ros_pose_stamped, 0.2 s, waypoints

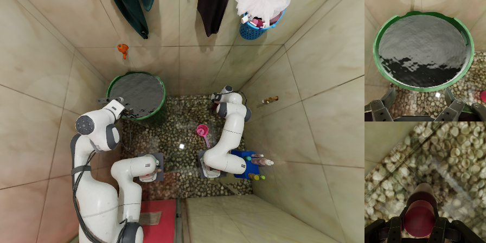R 635 -499 213, 4 -4 -100, -68 -73 1, 47. L 351 340 812, 48 1 -88, 3 -100 0, 87. Camera 69 -5 1544, 25 -3 -97, -6 -100 2
right_pose: {position: {x: 0.6349, y: -0.4987, z: 0.2134}, orientation: {x: 0.930, y: -0.367, z: 0.026, w: 0.014}}
right_gripper: {position: 0.0471}
left_pose: {position: {x: 0.3509, y: 0.3395, z: 0.8117}, orientation: {x: -0.968, y: -0.014, z: -0.249, w: 0.001}}
left_gripper: {position: 0.0874}

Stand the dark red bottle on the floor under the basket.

right_pose: {position: {x: 0.6321, y: -0.4997, z: 0.2074}, orientation: {x: 0.928, y: -0.373, z: 0.022, w: 0.008}}
right_gripper: {position: 0.0068}
